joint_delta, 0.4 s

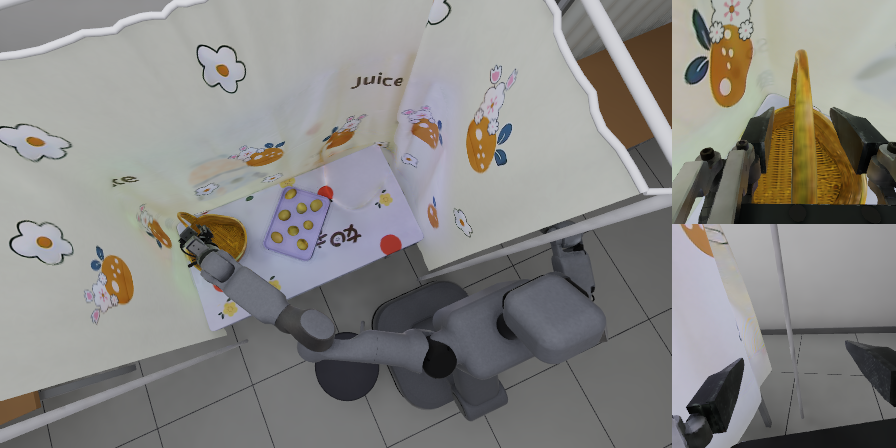R joints -98 64 74 135 40 -34 -24, 418 -328 233, 93 26 -26, 27 -96 0, 88. L joints 124 36 -60 -34 -124 29 8, 683 792 284, 71 34 -62, 43 -90 0, 48. Camera 233 404 1470, 22 -8 -97, -40 -92 -1

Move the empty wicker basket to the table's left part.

L353441525363547527429501
